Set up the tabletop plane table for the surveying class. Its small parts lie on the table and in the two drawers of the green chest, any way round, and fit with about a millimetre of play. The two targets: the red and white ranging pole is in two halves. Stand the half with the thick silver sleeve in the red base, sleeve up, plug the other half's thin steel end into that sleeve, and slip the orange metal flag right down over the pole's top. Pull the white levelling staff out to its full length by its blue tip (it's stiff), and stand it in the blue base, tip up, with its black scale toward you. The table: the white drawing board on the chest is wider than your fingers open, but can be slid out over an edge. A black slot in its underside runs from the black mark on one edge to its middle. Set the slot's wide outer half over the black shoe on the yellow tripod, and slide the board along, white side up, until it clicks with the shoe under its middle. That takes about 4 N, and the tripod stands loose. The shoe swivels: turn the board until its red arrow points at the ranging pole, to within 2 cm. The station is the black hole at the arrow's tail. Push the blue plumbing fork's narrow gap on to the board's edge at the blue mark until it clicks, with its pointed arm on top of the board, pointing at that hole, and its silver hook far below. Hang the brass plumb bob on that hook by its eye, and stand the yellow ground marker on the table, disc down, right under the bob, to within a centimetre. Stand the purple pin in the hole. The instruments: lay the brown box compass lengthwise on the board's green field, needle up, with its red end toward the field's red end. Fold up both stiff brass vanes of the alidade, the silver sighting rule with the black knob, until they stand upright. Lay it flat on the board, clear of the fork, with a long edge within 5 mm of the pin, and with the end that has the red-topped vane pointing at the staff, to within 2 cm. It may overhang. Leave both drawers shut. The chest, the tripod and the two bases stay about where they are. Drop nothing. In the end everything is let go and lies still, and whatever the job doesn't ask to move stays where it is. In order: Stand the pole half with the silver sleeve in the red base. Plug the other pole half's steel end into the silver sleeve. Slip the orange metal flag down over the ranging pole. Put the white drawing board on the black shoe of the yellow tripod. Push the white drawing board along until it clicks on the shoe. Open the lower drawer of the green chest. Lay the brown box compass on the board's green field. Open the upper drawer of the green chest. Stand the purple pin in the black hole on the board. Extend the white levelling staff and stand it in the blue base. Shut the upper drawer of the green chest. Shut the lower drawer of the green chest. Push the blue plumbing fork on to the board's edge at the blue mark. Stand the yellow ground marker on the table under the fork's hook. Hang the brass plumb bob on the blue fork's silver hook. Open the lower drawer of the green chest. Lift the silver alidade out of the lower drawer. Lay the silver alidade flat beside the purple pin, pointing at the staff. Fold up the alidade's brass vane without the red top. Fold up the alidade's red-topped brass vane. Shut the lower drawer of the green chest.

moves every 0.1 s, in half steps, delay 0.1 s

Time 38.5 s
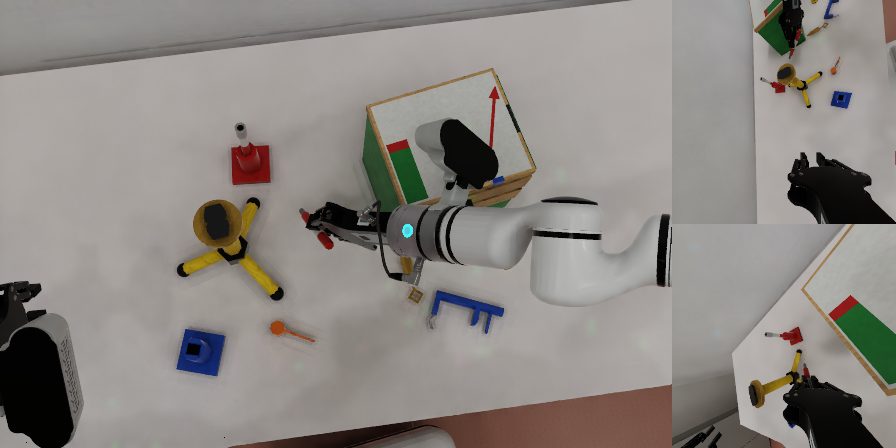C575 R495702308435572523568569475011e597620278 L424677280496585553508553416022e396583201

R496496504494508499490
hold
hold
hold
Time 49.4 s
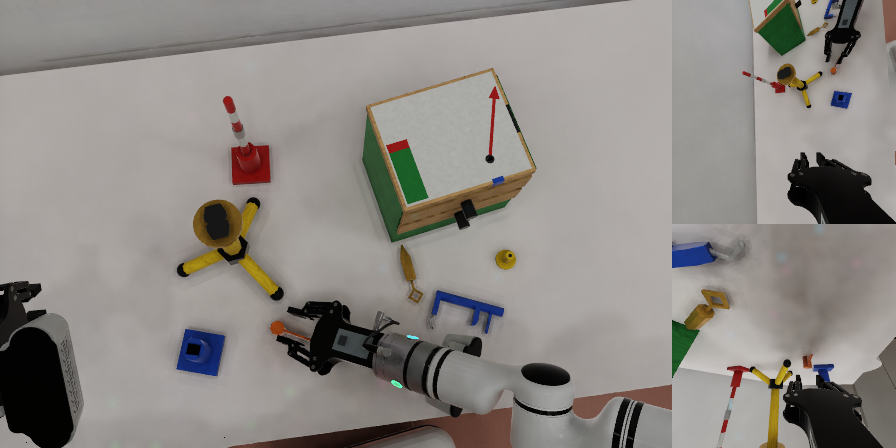C575 R486721278419551528468500405032e597652239 L424677280496585553508553416022e396583201

hold
hold
hold
hold
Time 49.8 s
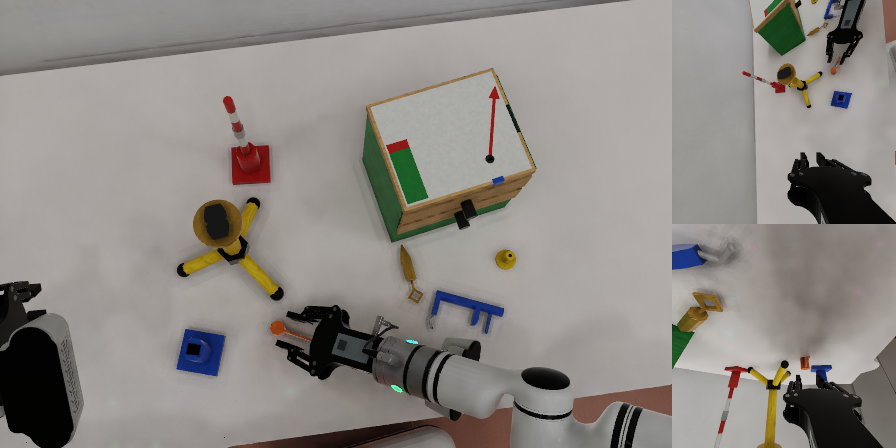C575 R485721278418551528468500405032e596652238 L424677280496585553508553416022e396583201

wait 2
R496508502
R490516503
R485520505500498502500
R483518504
R485516505
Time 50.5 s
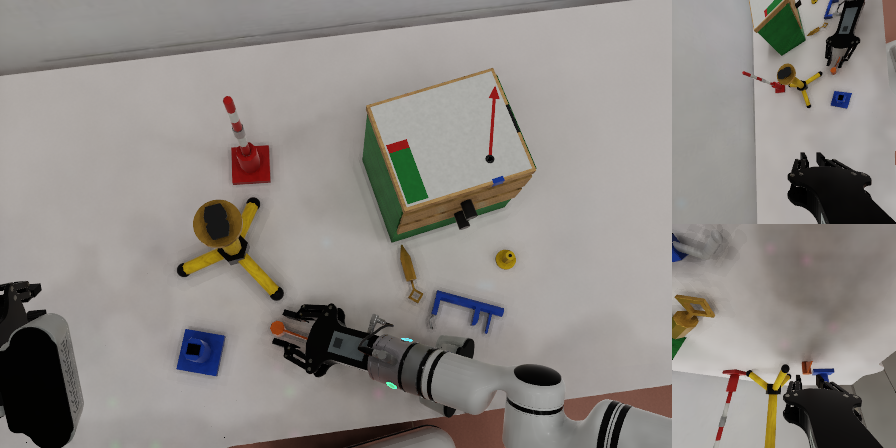C575 R484725279418550527468500405032e593654238 L424677280496585553508553416022e396583201

R488508501
R490506501
R492510503
R490510503
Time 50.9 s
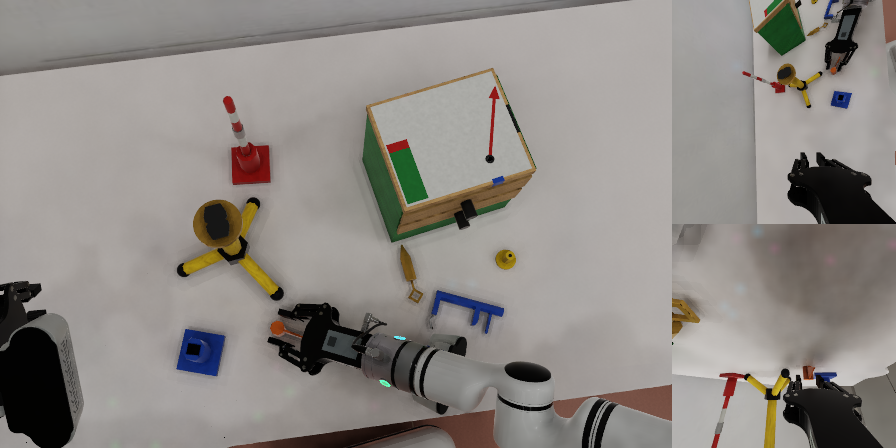C575 R482727279418550527468500405032e590655238 L424677280496585553508553416022e396583201

R492506501
R492504501
R494508501
R494504501
